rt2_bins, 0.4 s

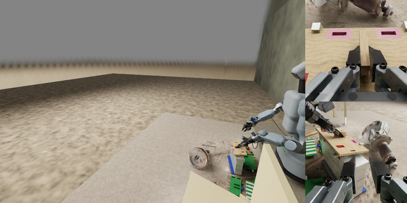R 383 -228 331, 45 86 -23, 89 -44 13, 21. L 445 53 242, 74 12 -66, 16 -99 0, 10. Camera 602 1836 1219, 44 -86 -28, -89 -45 0

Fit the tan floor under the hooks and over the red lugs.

0 128 128 128 128 128 128 201 126 128 123 132 104 128 255
